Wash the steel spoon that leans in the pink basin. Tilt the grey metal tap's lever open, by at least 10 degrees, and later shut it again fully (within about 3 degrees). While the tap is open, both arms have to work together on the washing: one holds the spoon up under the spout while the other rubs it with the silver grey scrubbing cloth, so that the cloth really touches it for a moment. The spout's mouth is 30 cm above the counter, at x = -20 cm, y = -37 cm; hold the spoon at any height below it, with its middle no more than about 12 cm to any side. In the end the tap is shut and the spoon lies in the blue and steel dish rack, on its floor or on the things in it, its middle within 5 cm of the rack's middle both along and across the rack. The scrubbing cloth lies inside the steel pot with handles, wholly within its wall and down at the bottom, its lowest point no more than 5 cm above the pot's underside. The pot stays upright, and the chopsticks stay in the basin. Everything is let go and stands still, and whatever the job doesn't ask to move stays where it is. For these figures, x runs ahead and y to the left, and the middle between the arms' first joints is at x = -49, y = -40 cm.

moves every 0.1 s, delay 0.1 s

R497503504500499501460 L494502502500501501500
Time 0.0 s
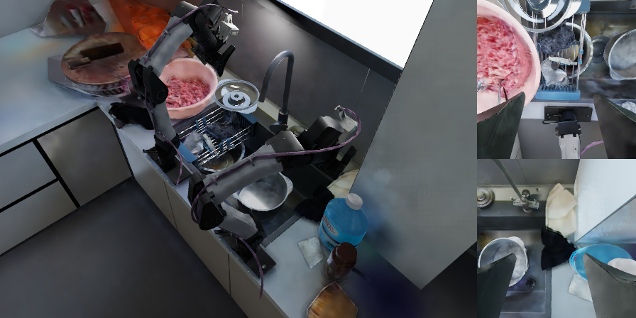C551 R568706416563554556565503424087 L478702522536587533565502424087

R493506509500499502460 L489504505500503503500
R486514518500497504460 L477507510501506506460
R480519525500496505460 L468509513501510508460
R482515521501498503461 L470508511501511508470
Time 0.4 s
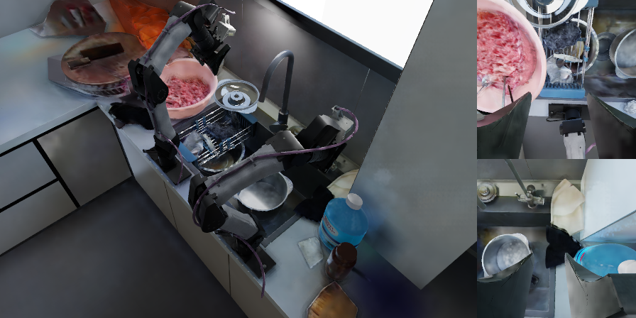C551 R565710420558557558568505427029 L473704524532589532565504424059

R482513521501499503481 L470507511501513508492
R481513523501499503500 L469508512501514508500
R478517526501498504500 L464511515501515510500
R484513519501500504500 L474509511501514508500
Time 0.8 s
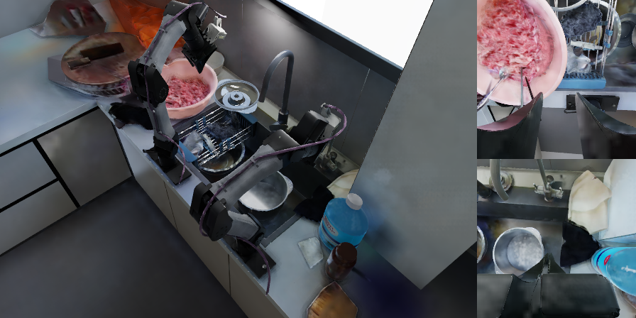C551 R557716429551561561572509431000 L461706529526592530559510420041

R485513519501501504500 L473509512500514509500
R483515523502500504500 L469510513499514510500
R479521528501498506500 L463512516499514511500
R485518521500499505500 L471510513499513510500
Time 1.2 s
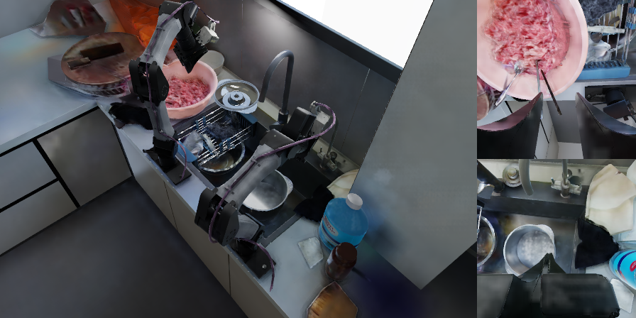C551 R550721437546562563574513434000 L451710533520594527550514414041

R485517521500500505500 L470509513499513510500
R483517524501499505500 L467510514498513511500
R479521529501498506500 L461512516497513513500
R485517522500499505500 L470510513498512511500
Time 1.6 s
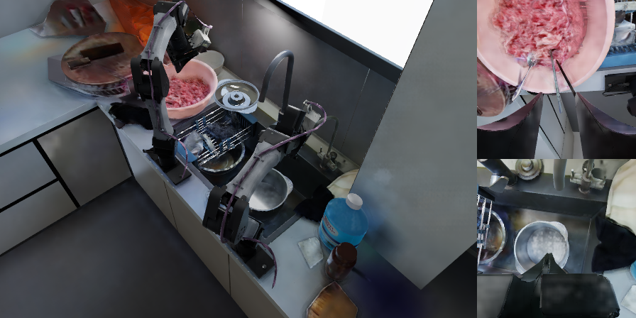C551 R544728445539565565576517437000 L441713538513596524540517410041

R489516523500499505500 L469509512497513511500
R492515528500498504500 L466509514496513512500
R490519534500497505500 L460511517495513513500
R492514524499498504500 L470507514496511510500
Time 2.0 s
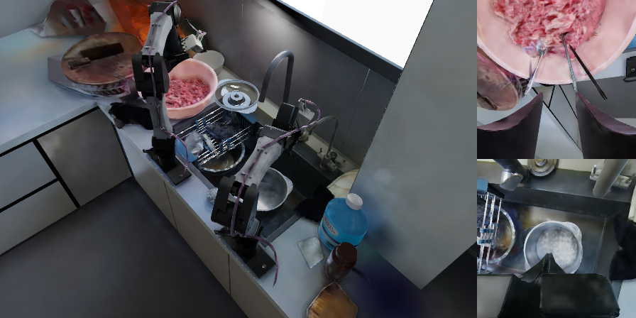C551 R540734454534567566577521439000 L431717542504598518530516406041

R498510526500498503500 L470505514497512510500
R504506532501498503500 L467504517498513511500
R507506541502496503500 L460506520498513512500
R504498534503496502500 L469504517499511510500
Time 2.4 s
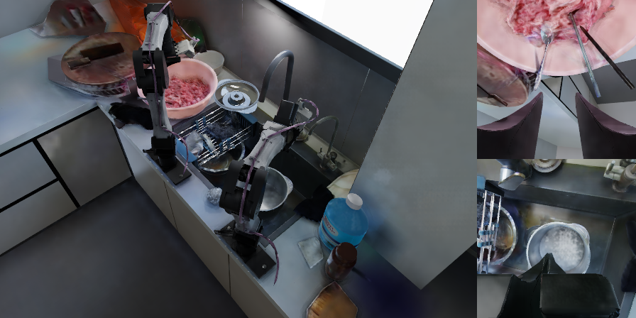C551 R540741462530571563576522439000 L421721546496599512519513403041

R506493534504496502500 L469505516499511510500
R510491538505497501500 L467507517499512510500
R514493543505497501500 L461512518497512511500
R510494531504497501500 L471511511496510509500
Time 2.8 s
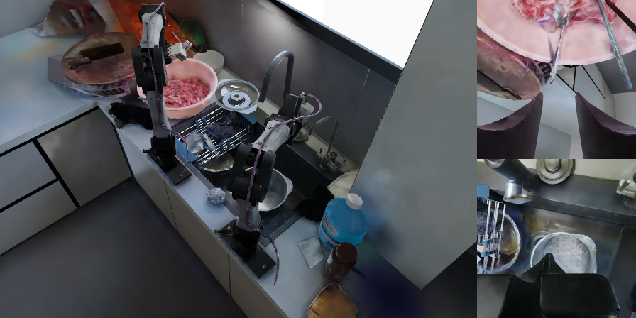C551 R543744472526572564577524441000 L410723551488598513510514402041

R509492525504497500500 L477513508495509507500
R509488523504497499500 L480514507496508506500
R511488524504498499500 L479516507496507505500
R511490521504498499500 L481516505495506504500
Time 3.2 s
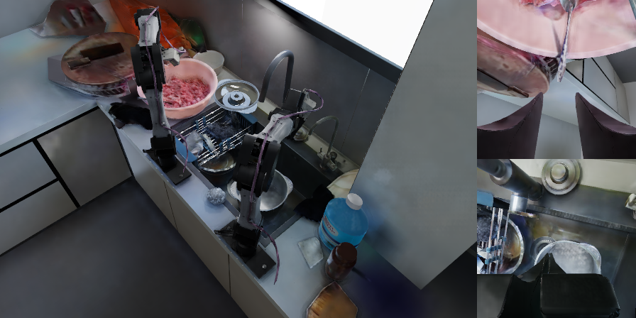C551 R545745478524573564577525442000 L403728554482598511502511401041

R509491515503498499500 L487510504496505503500
R508490512503498498500 L491510503497504502500
R507489511504499498500 L493510503498503501500
R507489510504499498500 L494511502498502500500
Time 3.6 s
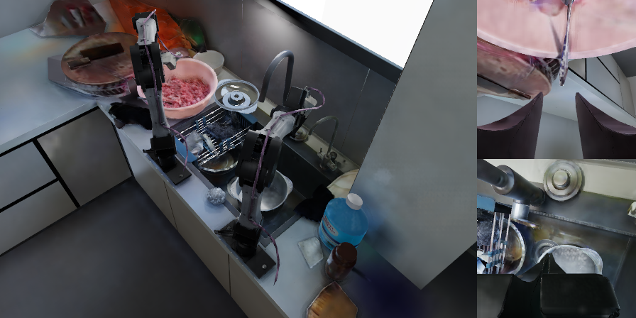C551 R546746481523573564577526442000 L399731555480598508498508400041

R507490510503499498500 L494510501
R507490510503499498500 L495510501498501500500
R507490510503499498500 L495509501
R507490509503499498500 L496508502498501500500
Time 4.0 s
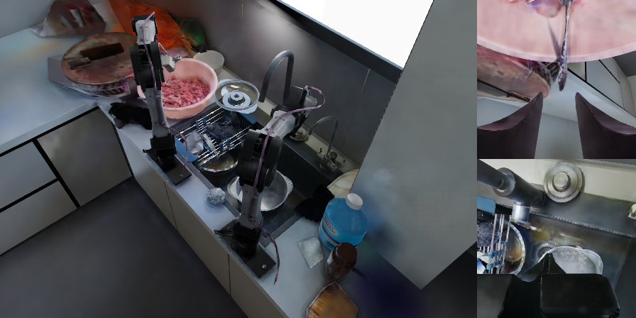C551 R546746482524573564578526442000 L398734555480598507498507400041

R507490509503499498500 L496507502
R506489508503499498500 L497505502
R506489508503499498500 L497503502
R505491506503499498500 L498502501
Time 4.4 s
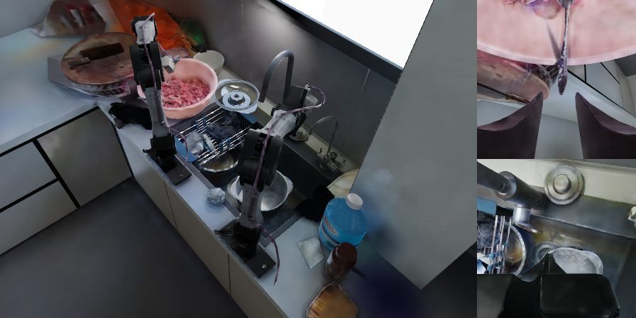C551 R547745483524572565578526443000 L397736555480598506498505400041

R503496504 L498503501
R501499502 L498502501
hold
hold
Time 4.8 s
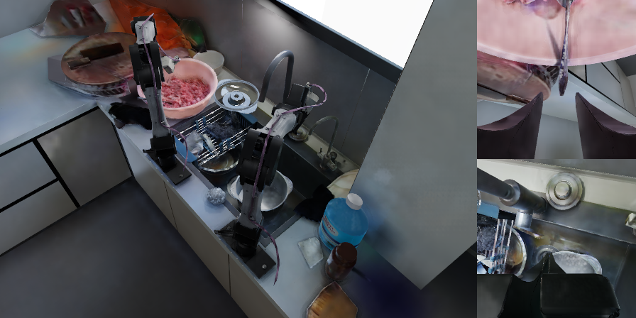C551 R548743484524571566578526444000 L397736555480598505497505400041

hold
hold
R501502502 L499502500
R502504504 L498503500499500500500
R503511509 L496508498
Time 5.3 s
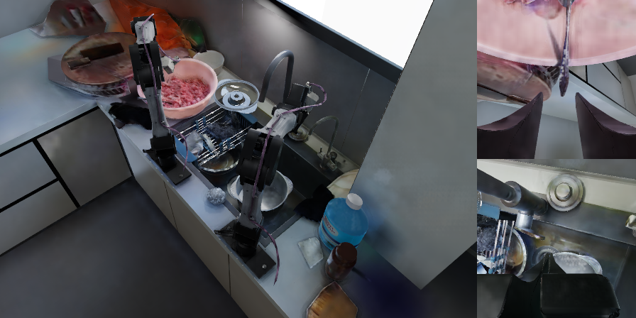C551 R548743484524570567579526444000 L397737556480598506497505400041

R505516513 L494512497497500500500
R506521516 L492516496496500499500
R506524518 L492517497496500499500
R503521516 L494515497497500499500
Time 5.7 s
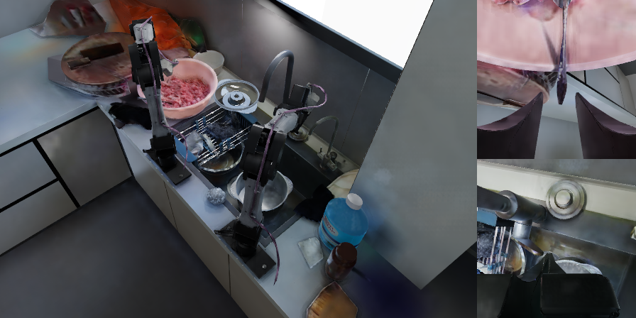C551 R551749489525570567579526444000 L394741555481598503497502400041

R501519514 L496511498
R494513507 L498506499
R489508503 L499503499
R482507497 L501502499499500499460
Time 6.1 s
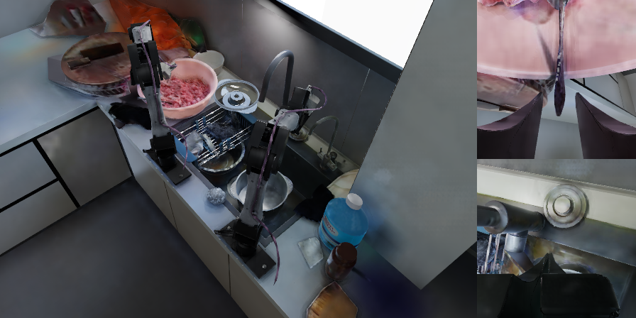C551 R552754494525570567579526444000 L393744555481598501498501400041

R474511492 L501501499499500499460
R468512488498500502500 L501501500499500500482
R465506487 L501500500499500500489
R469493485 L500499500500500500489
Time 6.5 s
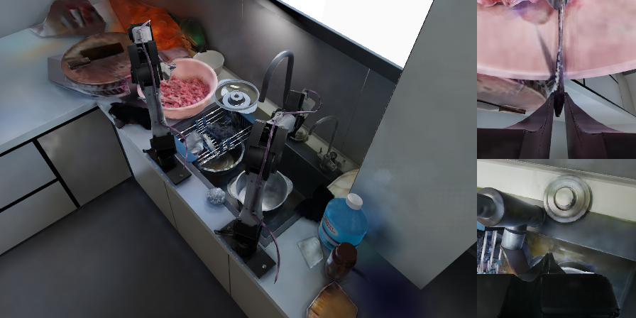C551 R548758492525571566579524444000 L392744555481598501497500400012

R473484482 L500499501500500500489
R478477473 L497493501
R480476464 L494488501
R478483457 L492480501500500499490
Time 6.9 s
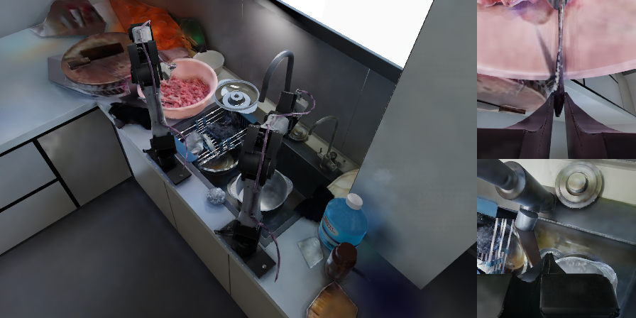C551 R541754487523570567579526445000 L392744554481598500497499400012

R477491455499501500500 L491473503502500498490
R478499458 L492472505504500499490
R477502458495498501500 L498472505505501496490
R475502457494496501500 L505474503505502493490
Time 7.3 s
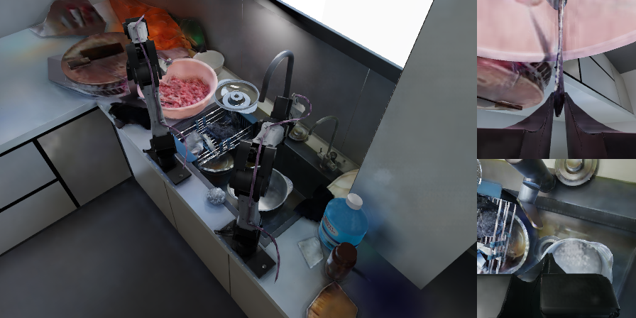C551 R536749476523570568580527446000 L389739553482598497498497400012

R472501455494494500500 L508472504507502491490
R478500467496494499500 L508478505507501492490
R477498467495492499540 L513478504508502491490
R475499463492489499540 L517476501509502489490
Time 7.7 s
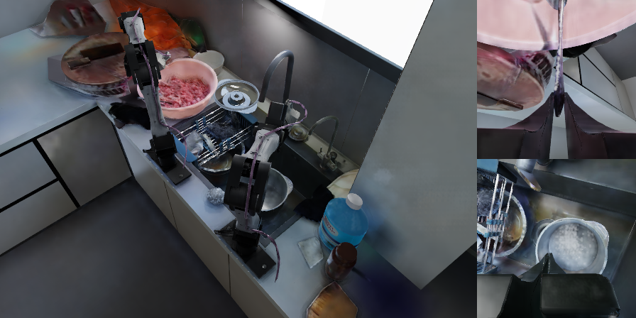C551 R530747465521573565582524447007 L390733552490599499497499400012

R470496458491486499540 L521471500511502487490
R476496469495488499540 L517471502512502489490
R475497471494487499540 L524470498514502489490
R471499467491485499522 L531469494514502488490
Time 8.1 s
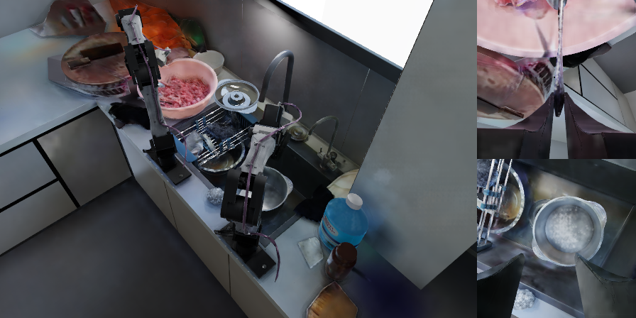C551 R524744454514578561587520455073 L394731551501600502497502400012

R470498469491484499506 L533471490513502488490
R472495477494484498500 L539481484509501487490
R473495482495484497500 L545490481505501486490
R473496482495484497500 L549494479503500486490
